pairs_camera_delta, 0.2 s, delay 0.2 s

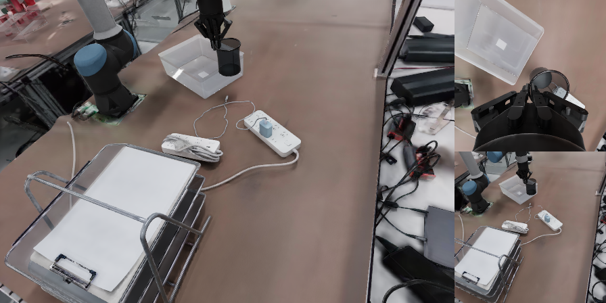R -39 -369 847, 10 64 76, 95 17 -27, 5. Camera 624, -11 -64 -76

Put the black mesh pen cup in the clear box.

position x=-33 y=-91 z=+81 rotation rx=-2.3 ry=-15.0 rz=-17.9 grip=-5
